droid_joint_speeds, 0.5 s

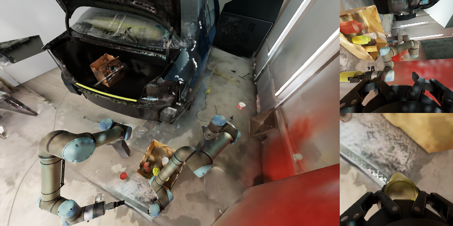R joints -145 -6 52 -137 -90 -62, -570 95 124, 0 0 -100, 14 -99 0, 81. L joints 249 -48 99 -66 -33 -72, -517 292 504, 19 -97 -14, -6 -15 99, 87. Camera -578 33 1508, 63 -8 -77, -7 -100 4

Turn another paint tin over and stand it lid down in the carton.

[0.00, -0.03, 0.02, 0.00, 0.00, 0.00, 0.54, 0.00, 0.00, 0.00, 0.00, 0.00, 0.00, 0.00]
